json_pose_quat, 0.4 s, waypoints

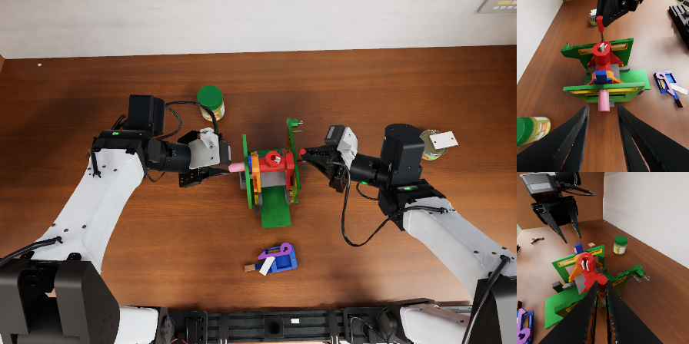R 341 -76 171, 42 86 -30, 90 -44 0, 11. L 330 103 161, 14 -74 -66, -99 -7 -14, 37. Camera 67 31 785, 36 0 -93, -2 -100 -1
{"right": {"position": [0.341, -0.076, 0.171], "rotation": [0.314, -0.686, -0.426, -0.500], "gripper": 0.011}, "left": {"position": [0.330, 0.103, 0.161], "rotation": [0.232, 0.647, -0.641, 0.341], "gripper": 0.037}}

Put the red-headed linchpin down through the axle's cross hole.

{"right": {"position": [0.343, -0.075, 0.168], "rotation": [0.325, -0.694, -0.418, -0.489], "gripper": 0.000}, "left": {"position": [0.330, 0.103, 0.162], "gripper": 0.038}}
